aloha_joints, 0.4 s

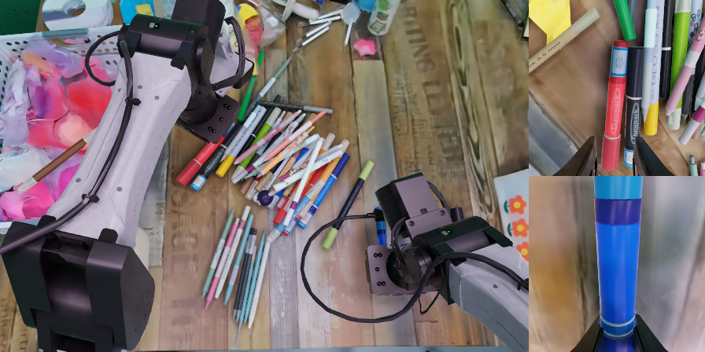R joints 10 82 37 -44 -2 16, 200 -190 20, 1 3 -100, -10 -99 -3, 16. L joints -21 136 127 -74 1 20, 456 52 92, 10 -6 -99, -65 -76 -2, 25. Camera 157 8 723, 31 -5 -95, -15 -99 0
[-0.366, 2.377, 2.210, -1.288, 0.022, 0.349, 0.25, 0.170, 1.434, 0.646, -0.765, -0.028, 0.276, 0.17]

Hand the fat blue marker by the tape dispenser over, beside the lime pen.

[-0.356, 2.400, 2.169, -1.265, 0.004, 0.363, 0.25, 0.178, 1.444, 0.610, -0.755, -0.006, 0.273, 0.30]
